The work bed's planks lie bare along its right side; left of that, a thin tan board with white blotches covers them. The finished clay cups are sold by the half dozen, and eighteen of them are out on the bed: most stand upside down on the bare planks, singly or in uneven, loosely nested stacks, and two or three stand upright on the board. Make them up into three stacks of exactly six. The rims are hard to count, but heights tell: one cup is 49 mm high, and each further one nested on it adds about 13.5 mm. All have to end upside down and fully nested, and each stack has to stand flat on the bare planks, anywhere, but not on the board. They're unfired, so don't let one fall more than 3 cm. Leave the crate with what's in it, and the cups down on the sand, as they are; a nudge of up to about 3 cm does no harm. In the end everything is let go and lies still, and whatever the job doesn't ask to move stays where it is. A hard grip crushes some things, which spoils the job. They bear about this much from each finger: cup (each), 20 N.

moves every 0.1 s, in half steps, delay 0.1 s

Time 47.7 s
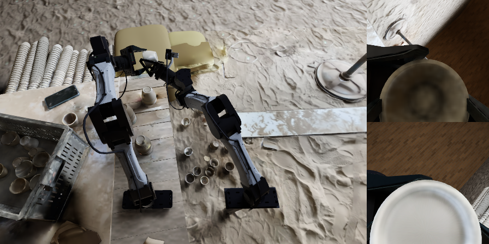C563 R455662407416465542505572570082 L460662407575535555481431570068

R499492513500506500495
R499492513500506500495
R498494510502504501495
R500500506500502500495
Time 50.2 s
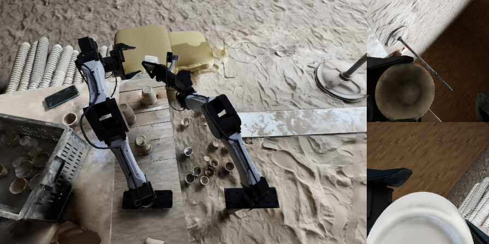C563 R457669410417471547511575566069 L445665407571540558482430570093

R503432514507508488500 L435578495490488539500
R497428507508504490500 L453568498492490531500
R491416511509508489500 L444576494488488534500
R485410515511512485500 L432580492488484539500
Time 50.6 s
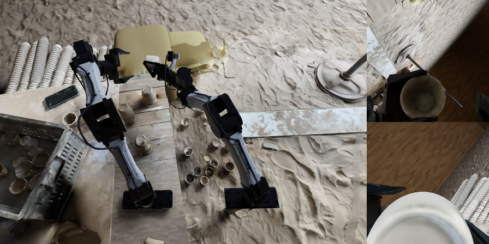C563 R456672413416480550520575563069 L439673406561552559489431572093

R489408511511510489500 L440560495493486534500
R482412506511510485500 L432556492493486538500
R479422504510510480500 L424546490495484543500
R484424502511508485500 L437534491498488536500
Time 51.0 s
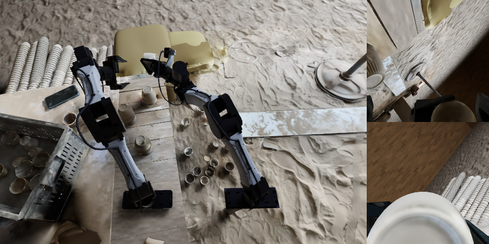C563 R453672416417490555532573561069 L431684405548565559495435576093

R484428502509508482500 L429534484495486539500
R484438502507508477500 L421528481494486545500
R488432502509506482500 L434514482497488538500
R487440499510506480500 L427516477496488542500
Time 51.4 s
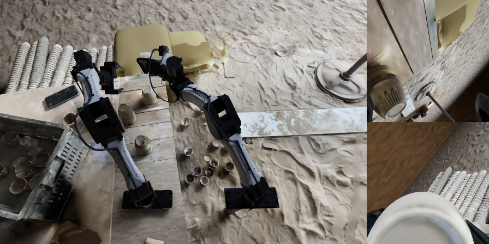C563 R450672417418501557543568559069 L423692403534575557500439580093

R486454497509506473500 L418518473494486545500
R491456496507504479500 L432510476495490539500
R488462493508504475500 L425510471493488543500
R489480491506504470500 L418512468492486546500
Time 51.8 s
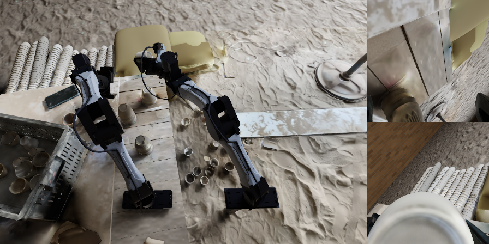C563 R448672417420512559553562559069 L414697399519582554505444583093

R492478494505502476500 L432506470493488538500
R491488490505502472500 L423506466492488540500
R492506488503500467500 L415504461490486546500
R495508491502502473500 L430500465491488537500
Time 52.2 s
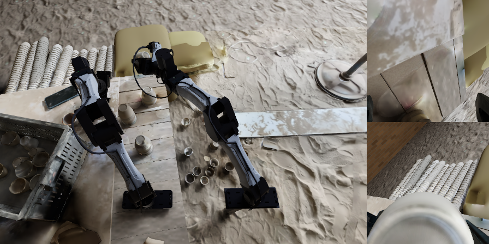C563 R446673416424523560562552558069 L406701395503587549509451586093

R494520489501500470500 L424498458490488541500
R495536485499498465500 L418496453485486546500
R497528490501498472500 L431494458488488539500
R500532485500496470500 L422492453487486542500
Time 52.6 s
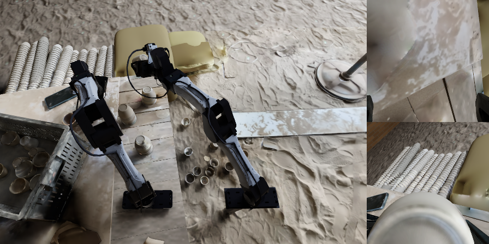C563 R445677414428535560569542559069 L398705389486590542511459591093

R501534481501496466500 L417492444484486545500
R501520487502496473500 L431488452487488538500
R501526481501494470500 L427484446483486541500
R504534476501494466500 L424482438482484544500
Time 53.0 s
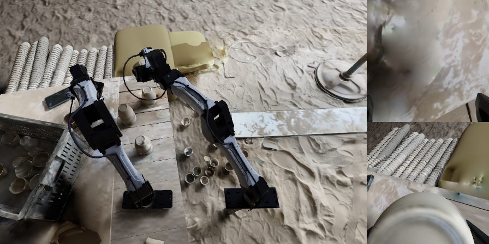C563 R446683411433547558574531560069 L390707383471590534512468594093

R510544470502492460500 L419480423476482548500
R512548466500490459500 L415478417475480550500
R508534475500492470500 L429472436481484542500
R508526480500492474500 L439470443482486538500
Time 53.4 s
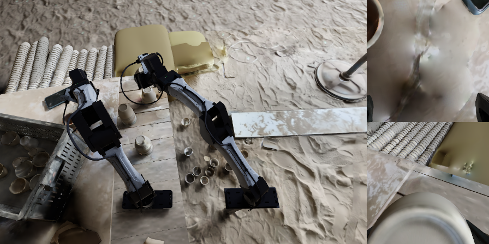C563 R447691406442560555576516563069 L381708373454586520509482598093

R511520483501492477500 L446468447484488534500
R511516483502492479500 L451470445484488533500
R507512483503494482500 L455470447485488531500
R504508484502494486500 L461470454487488527500
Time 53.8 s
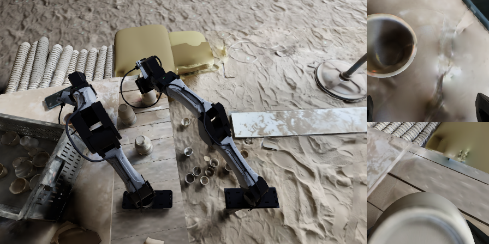C563 R450696403448567553575507566069 L377707368444582512507490599093

R503508486501494487500 L467468460488490523500
R503508488500496489500 L470470464491490522500
R504504491499496491500 L472472463490492520500
R504504491499496493500 L472474463490492520500
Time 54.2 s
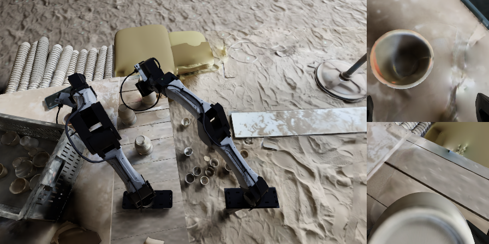C563 R451698401451570552574501568069 L374706365438578507505495600093

R502504490499496493500 L474472463491492518500
R499500493 L477472467493492517500
R496498494 L481472473494494515500
R494494498 L481474477497494514500
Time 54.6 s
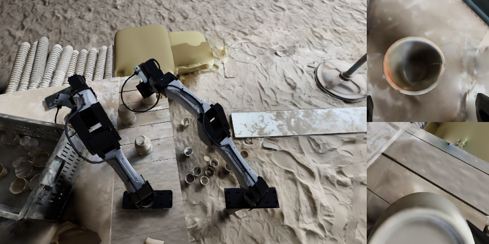C563 R451699400453573551573499569069 L373706362435576504503498600093

R494492498 L484476481497494512500
R496494500 L487478479498496510500
R496494500 L487478479498496510500
R496492500 L487480484499496508500
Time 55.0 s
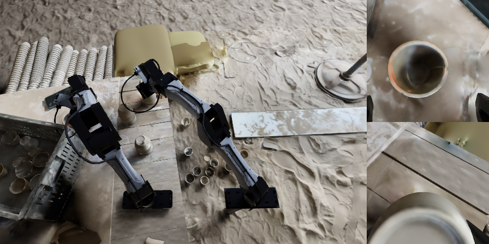C563 R451699400453573550572499569069 L372705361434575502503499600093

R496492500 L490484492500498506500
R496494500 L494494498
R496496498
R496498498
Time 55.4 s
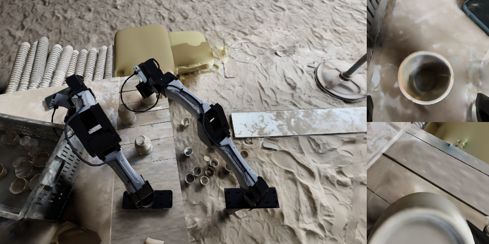C563 R451699400453572551572499569069 L370702360431573502502499600093

L502504501
L502504501
L503504499
L503504499
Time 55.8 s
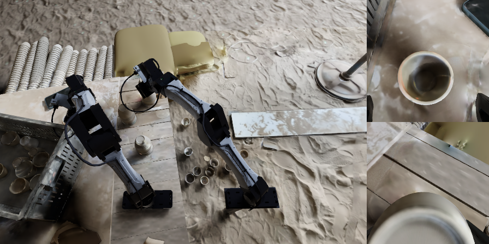C563 R451698400453572551572499569069 L370702360431573502502499600093

hold
hold
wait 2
R498522499 L486514503500500500495
R498542499 L473528502501500498495
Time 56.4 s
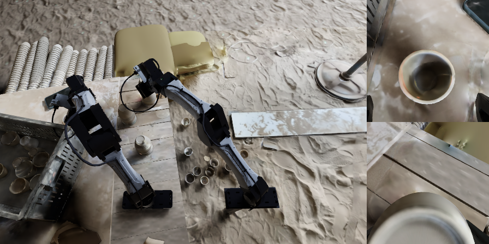C563 R451699400453572551573499569069 L370703360431573502502500600091

R498564499 L462542502501500498495
R498566499 L458556507499500497495
R494544504505500504500 L465564512498502495495
R490528509508500508500 L469562518498504495495
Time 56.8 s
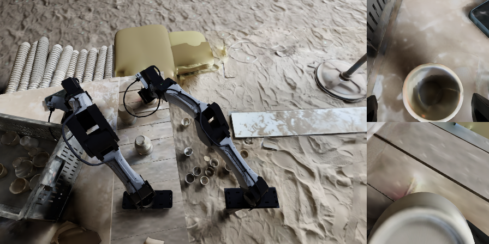C563 R452711399455575548573499569069 L365707358431572500499500600084

R492520508508500508500 L475542520502504496495
R493518506507500505500 L476530521503504499495
R496510505505500504500 L484526517
R497502503 L491526516
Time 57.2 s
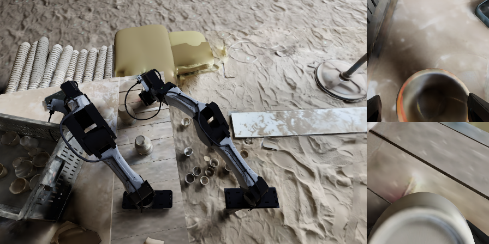C563 R451714400454573550573499569069 L362710358430572500500500600078

R497504501504500502525 L493524517500504496495
R500506500502500501525 L494524515500504496495
R501508498502500501514 L494524515500502496495
R503510497 L495526513500502496495
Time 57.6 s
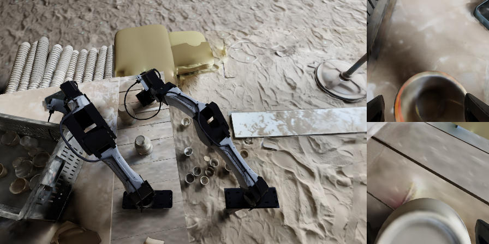C563 R450713400452572551573499569093 L362710359430572501500499600072

R503510497 L498524510500502496495
L504522502498502495495
R499490502 L506520496496502494500
R500492500 L508518492496500494500
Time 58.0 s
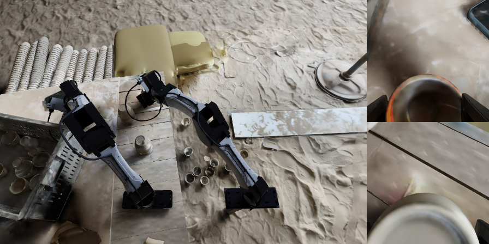C563 R451715400453572551573499569093 L360711361430571503501497600065

R501494498 L508518490494500493500
R501492498 L508516490493500495500
R500488500 L506514490495500496500
R500486500 L501496498
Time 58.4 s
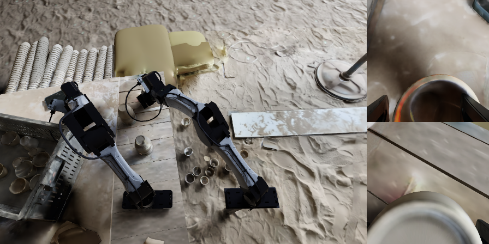C563 R451716400453572550572499569093 L362715360433574500502501600065

R500486500 L497484503
R508474492 L498462506505500504500
R515460485 L499440508506500502500
R520438482501502507500 L509412525512504498500
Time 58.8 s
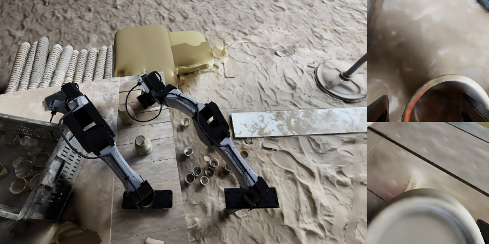C563 R452717398454574549572499569093 L362715359434575499502502600065

R516416487504502512500 L517382544521506496500
R507402503505506524500 L533364568534510490500
R499402517505510530500 L549360581541512484500
R494408530504512538500 L569370591544516477500
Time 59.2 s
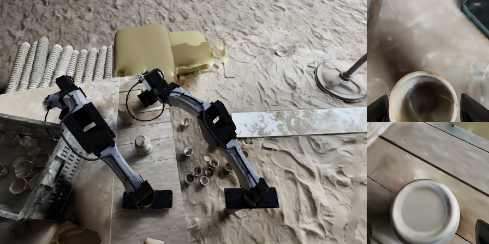C563 R453704396450569552574503568093 L363702365438578508505493600065

R492414536500512541500 L583384593542518472500
R496416542499512545500 L592396587542518467500
R499408545500512548500 L596398583541516463500
R498396547502512548500 L599404580540516460500
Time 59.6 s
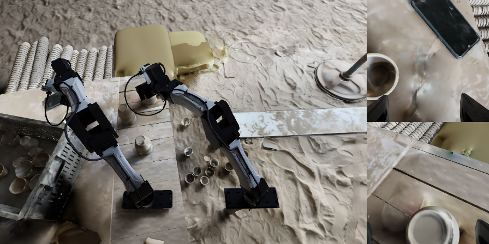C563 R452695400441560555576517563093 L374689379452583528511473596065

R497386544505510552500 L604410579538518460500
R497388540505508550500 L603430570532518459500
R498388536506506548500 L602452563526518459500
R500402530507504542500 L586472553520514463500
